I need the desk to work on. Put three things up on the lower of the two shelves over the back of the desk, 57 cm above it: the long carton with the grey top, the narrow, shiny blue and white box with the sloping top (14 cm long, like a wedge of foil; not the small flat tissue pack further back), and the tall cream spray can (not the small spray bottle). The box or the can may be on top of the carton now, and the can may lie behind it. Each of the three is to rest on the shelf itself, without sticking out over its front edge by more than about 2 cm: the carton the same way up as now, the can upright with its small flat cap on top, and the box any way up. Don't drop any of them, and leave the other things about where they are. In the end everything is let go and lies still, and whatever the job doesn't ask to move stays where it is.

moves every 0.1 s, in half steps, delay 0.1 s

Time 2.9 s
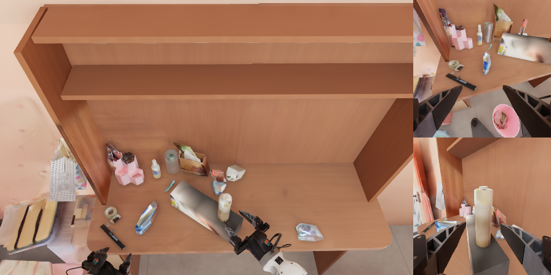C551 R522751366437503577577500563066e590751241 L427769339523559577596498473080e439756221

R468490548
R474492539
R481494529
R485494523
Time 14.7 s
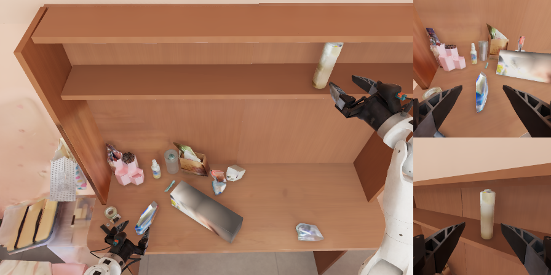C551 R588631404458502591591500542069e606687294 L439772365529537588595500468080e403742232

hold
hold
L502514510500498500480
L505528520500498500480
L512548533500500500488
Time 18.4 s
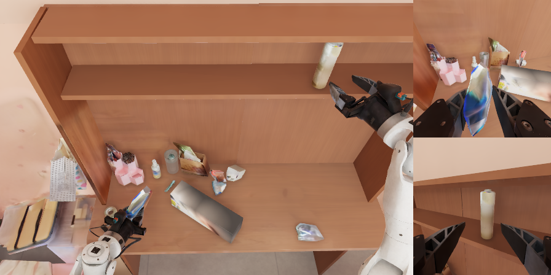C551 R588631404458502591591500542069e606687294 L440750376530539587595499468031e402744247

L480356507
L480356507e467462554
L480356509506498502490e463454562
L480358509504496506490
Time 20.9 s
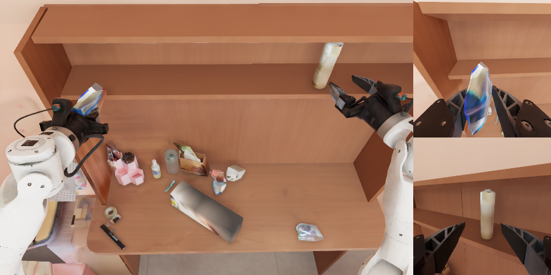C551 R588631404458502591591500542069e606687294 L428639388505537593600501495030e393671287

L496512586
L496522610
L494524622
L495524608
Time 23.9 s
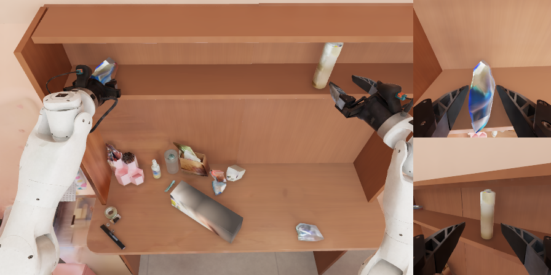C551 R588631404458502591591500542069e606687294 L426649425504538593600501495063e407663300

L506492500
L506492500
L502494500
L502496500
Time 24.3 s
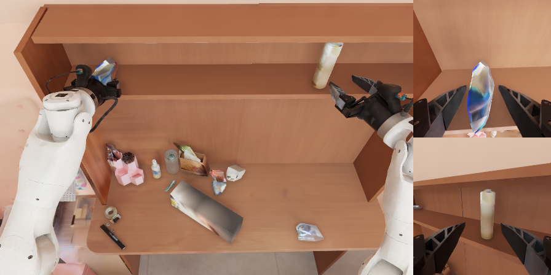C551 R588631404458502591591500542069e606687294 L426648425505537593600500495063e406664299

L502496500
L501494484
L500492468
L497486434
L495482408
L497476396e445498433
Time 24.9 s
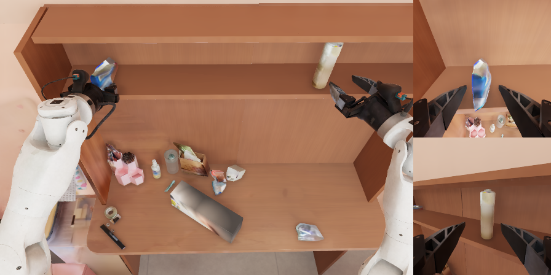C551 R588631404458502591591500542069e606687294 L426646413505537593600499495063e401664293

L499478396e453496432
L494484422
L497488446
L499496474
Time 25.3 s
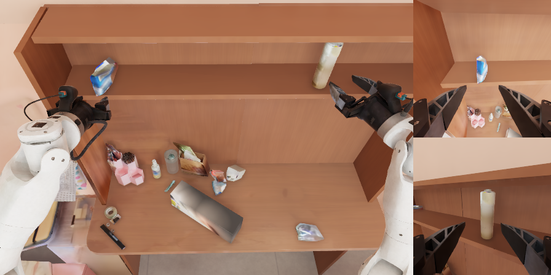C551 R588631404458502591591500542069e606687294 L426642397505537593600500495063e393665284

L498498490
L498504498
L496504498
L496502498
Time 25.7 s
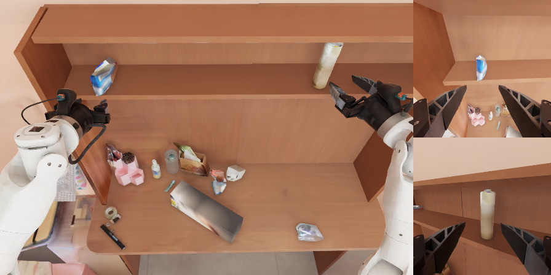C551 R588631404458502591591500542069e606687294 L426642396505536593600500494063e392665282

L496502498
hold
hold
R494514494502500500460 L502510502500502504463
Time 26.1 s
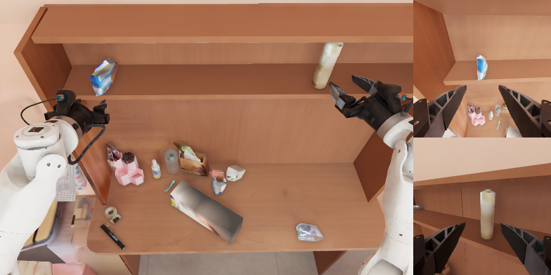C551 R588631404458502591591500542069e607689294 L426642396505537593600500494063e392666282

R487528489504502500460 L506520504502506506463
R477562481506504500469 L512544509504514510475
R469586474508506500489 L517558513507518514494
R460622468508508500500e545572402 L523580517507524518500e477534477
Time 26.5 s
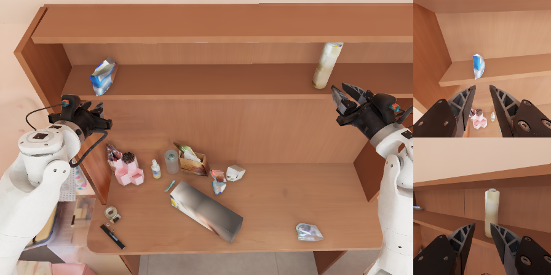C551 R584636399460493591592498540026e611697286 L428648397510533594599508486027e390669280

R454642464506508500500e550550377 L529594519509530520500e477536475
R454658462504510498500 L525606519509530524500
R460644464504510498500 L527608519511532523500
R461622476498506496500 L517572513505520514500
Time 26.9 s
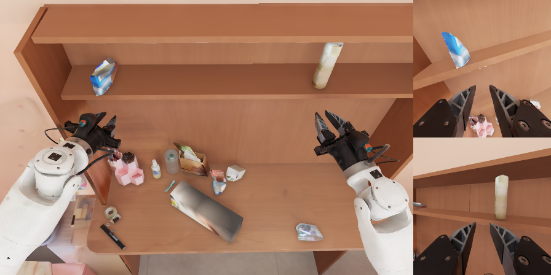C551 R577654391466482592594497534026e618704268 L434665401527527593591526466027e386676276

R453628474498506494500 L515574511503518514500
R461608482496502494500 L514540509504514510500
R461624474500504496500e485590471 L515574511503518514500
R456638462504506494500 L523580515513526519500
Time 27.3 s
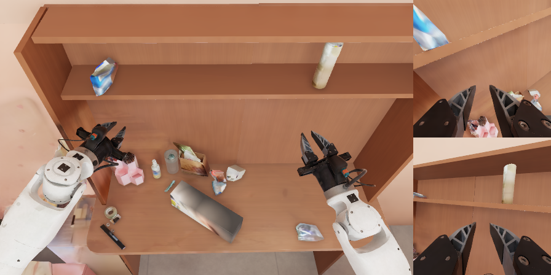C551 R570670386468480593595490530026e619707257 L438674403536525590583536457027e385680276

R450644454503506490500 L521614517511530523500
R454638454503508484500 L521614513511530523500
R454634452501508478500 L521614513511528523500
R454634452498508470500 L522616509513528525500e505536522
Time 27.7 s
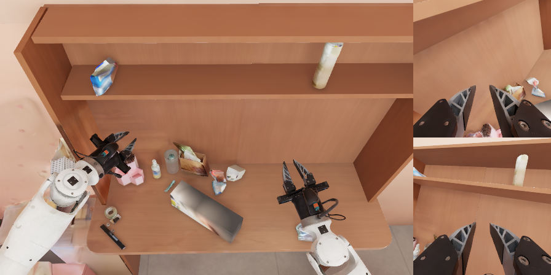C551 R560695377471479593594476524026e616720249 L443695406550523583565554446027e385684277

R456632452498508466500 L524616507515528525500e507538526
R458630452498508460500 L522614505515528523500
R458626452496508456500 L522614503517528525500
R460618456494508452500 L518618499517526525500
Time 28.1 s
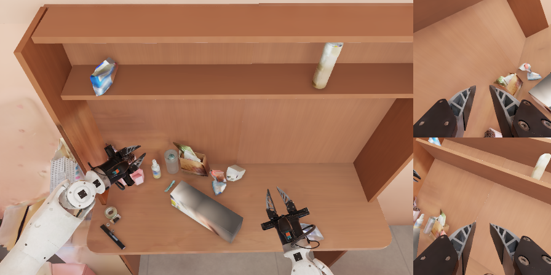C551 R552720368473487595584449517026e615721243 L448715406563522575541572445027e387690282

R464608460493506450500e498504500 L518618497517526523500
R468596464495506450500e494516500 L518618495519526523500
R472588465496508452500 L516618493521524525500
R472584467498510454500 L516620491521524525500e528554533
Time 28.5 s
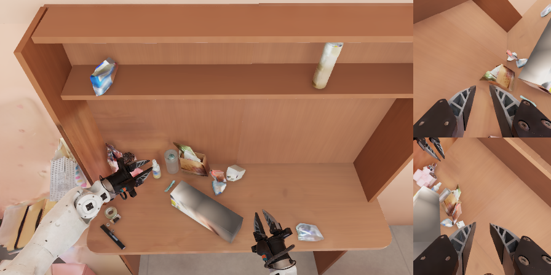C551 R545742360475501597561422517026e614722243 L451736406572522566518586453027e391696289

R472582469498510454500 L515618489521524523500e532560534
R470584469496508454500 L514612491521524521500
R471582471498508454500 L515612489519524523500
R475574475498508458500 L512596491517518519500
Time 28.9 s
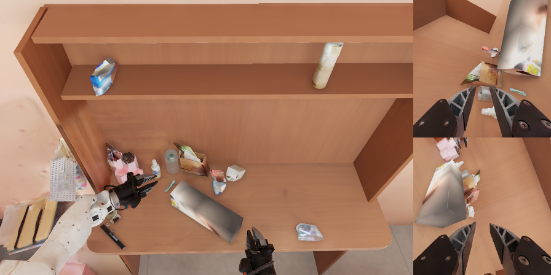C551 R540760353484511598530406516026e610730244 L455757404579524556495594467027e398706296

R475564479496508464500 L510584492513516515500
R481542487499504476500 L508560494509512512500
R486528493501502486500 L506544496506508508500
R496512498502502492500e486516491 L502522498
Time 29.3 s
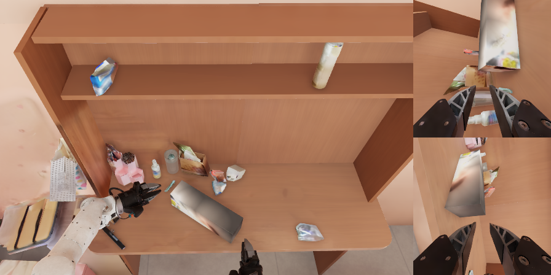C551 R537770349490515598512402516026e606737245 L456769403582526551484596477027e404712301

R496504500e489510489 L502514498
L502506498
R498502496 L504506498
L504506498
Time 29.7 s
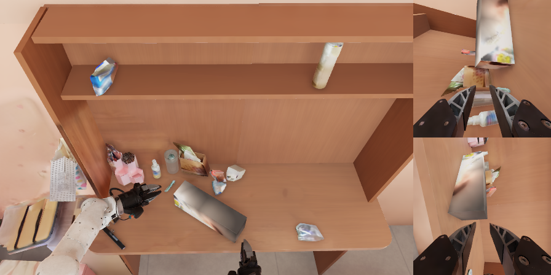C551 R537771349490515598511402516026e604738244 L456770403582526551484596477027e405713301

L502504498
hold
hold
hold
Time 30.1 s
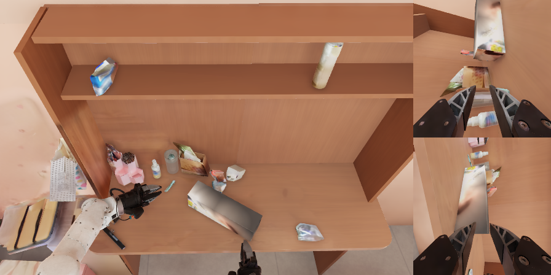C551 R536771349490515598511402516026e604738244 L456771403582526551484596477027e405713301

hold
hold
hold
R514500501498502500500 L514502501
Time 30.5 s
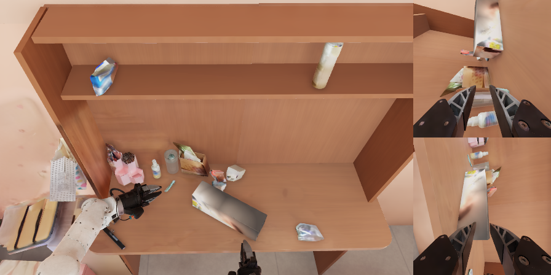C551 R536771349490515598511402516026e605738244 L456771403582526551484596477027e406713302

R528502503496504500500 L526504503
R554506501496508498500 L552510505500498498500
R574508500494512498500e517472473 L570512506
R580514506492512496500e517472473 L592514505500498498500
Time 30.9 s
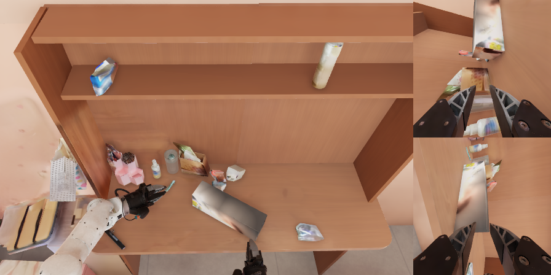C551 R546770350496517598512402517026e606735243 L465773404581526552484596476027e408714303

R577522510490510499500 L599514509500496498500
R562526533494508498500 L588514506
R547524552498504496500 L574510502500498496500
R519518561 L558506497
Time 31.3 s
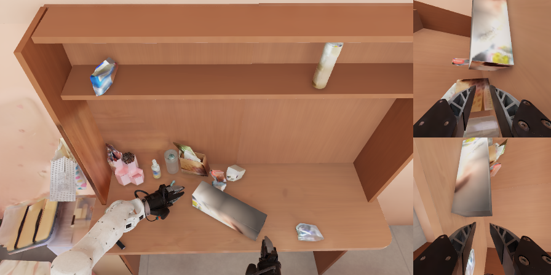C551 R558775355501522598512403522026e608733242 L481776405580526554485596476027e412716305

R501508562 L556504489
R482502547 L543500488
R476496535 L535498488
R477498523e474530509 L526498491
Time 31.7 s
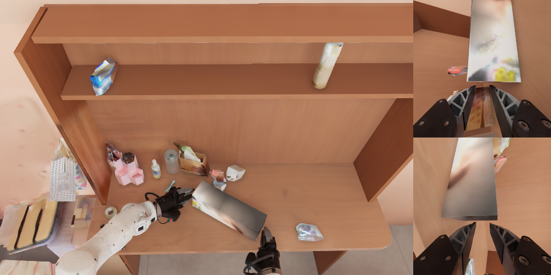C551 R556777364501522598511403521026e604738246 L490777403580525554486596476027e414718306

R481498519e476526505 L522498491
R487500513 L518498493e498510494
R487500511 L518498491e498510494
R486500507 L518498491
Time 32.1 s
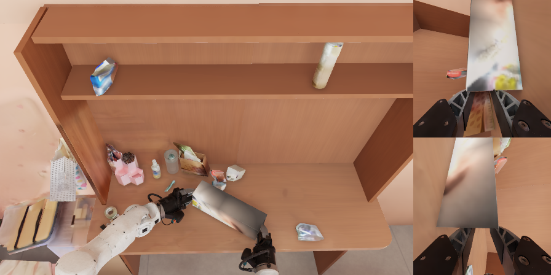C551 R555777367503521598511403521026e601742247 L492777403579525556486596476027e414718305

R488500503 L517498489
R488500501 L517498487
R488500501 L517498487
R488500501 L517498489
R488500499 L517498489
R488498499 L517498489
R488500499 L517498489
R488500499 L517498489
R488500499 L517498489
R488500501 L517498489
R488500501 L517498489
R488500499 L517498489
R490484501 L517484485
R490470501500494502500 L517468483500502498500
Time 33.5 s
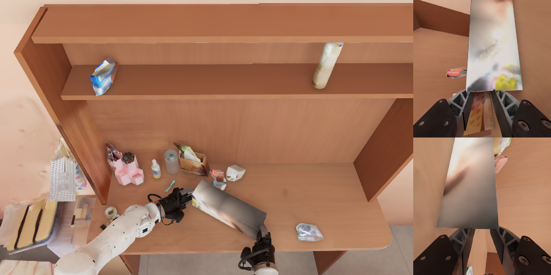C551 R554777367503522598511403521026e602741248 L491777403579526556485596476027e412717304

R494434506500490502500 L515432481500498498500
R496410508502488502500 L517406477500496496500
R495384512504484500500 L513380475502494496500
R493380512502482500500 L507372472502492496500
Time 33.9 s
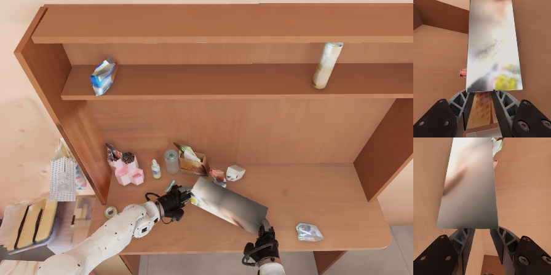C551 R555762369497523597511403523026e608734250 L490763400574527561486596474027e404711300

R485372521504478498500e537442516 L499364474502490496500
R477374527504478498500e527450521 L491366476502488496500e454468456
R471378529504478500500 L485368477504486498500e458472456
R466376534504476500500 L481370479504486496500
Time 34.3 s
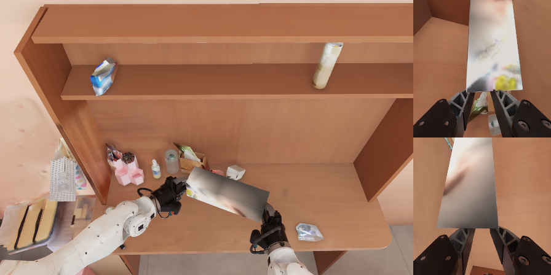C551 R552740374484523596508404525026e614724254 L484740398566527570490596473027e394703292

R464368540504476500500 L477368477504486496500
R458360544506476500500 L475362479504484496500
R460352546508476500500 L477356479504484498500
R460350542508476502500 L479356479504486498500
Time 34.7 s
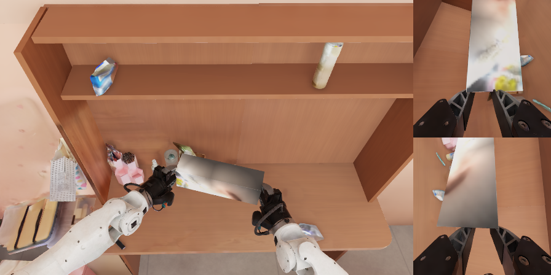C551 R546718382470525592503404527026e614719265 L475717396555527579495595471027e388697285

R462348538508480502500 L483354481506488498500
R460348534506482504500 L485354483506488498500e496478494
R461344530506482504500 L487352485506490498500e502480504
R463342526508482504500 L491352486504492498500
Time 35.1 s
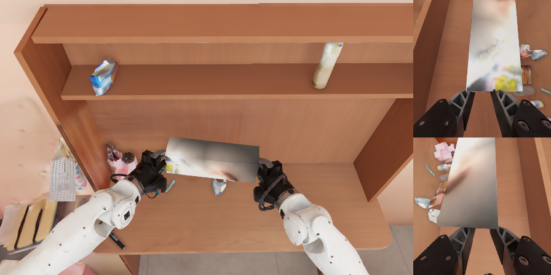C551 R541693389459525588500404527026e610717281 L469691394545527585498596471027e387691283

R467342520508486504500 L498354490504494500500
R467344514506488502500 L498352492506496500500
R470344507506490502500 L500352494
R472344503506492502500 L504352496504500498500
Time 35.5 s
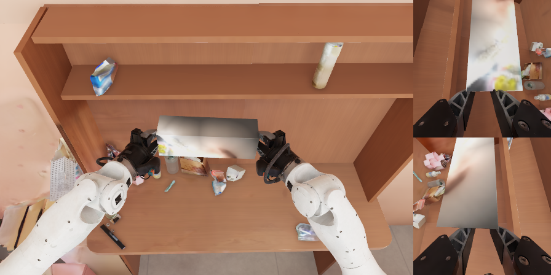C551 R538666394454524586499404527026e602707296 L465666393540527587499596471027e390683287

R476346499506494502500 L506354496
R476348497506494502500 L506354494e540448536
R476362497506494502500 L506368494e540452532
R476378495504494500500 L508384494
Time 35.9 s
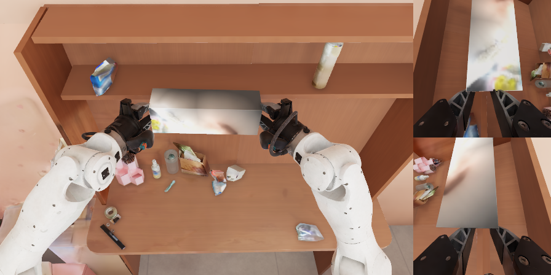C551 R536641396453523585500403526026e595693306 L464640394540526588500596471027e396674292

R478412493504494500500 L508416494
R480436493 L510438492
R482470495 L514468491
R484486495e500484498 L516484491
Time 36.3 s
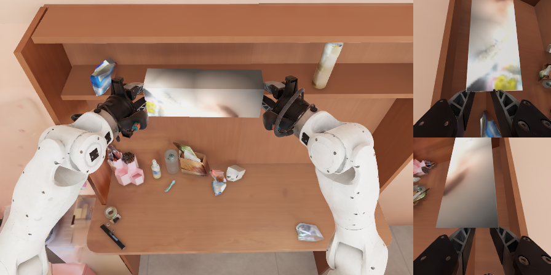C551 R535628396452521585500403524026e590683309 L463629394540525588501596472027e400668295

R486496495e504490496 L516492491
R488496493 L518494491
R490496493 L518494491
R488498495 L518494491
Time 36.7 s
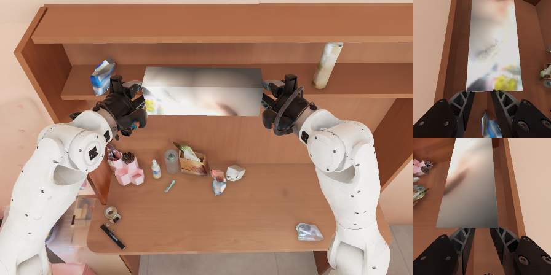C551 R535628396452521585500403524026e590682309 L463629395539525588501596472027e401667296

R488498495 L518494491
R488498495 L518494491
R488498495 L518494491
R488498495 L518494491
R488498495 L518494491
R488498495 L517494489
R488498495 L517494489
R486500509 L518496505
R487502525 L517498521
R485506557 L515504555
R484508579 L514510579
R482510583 L514514583
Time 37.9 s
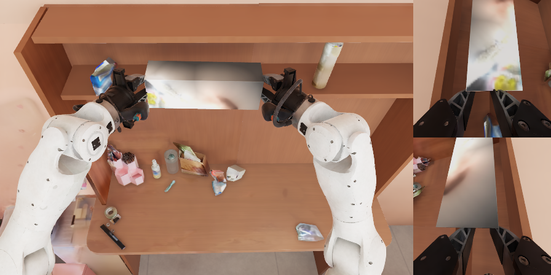C551 R536630407452521585500403524026e586681311 L464629405540525588500596473027e405666299

R482506577 L512510577
R481502559 L511506560
R482500543 L512506545
R483502525 L513508527
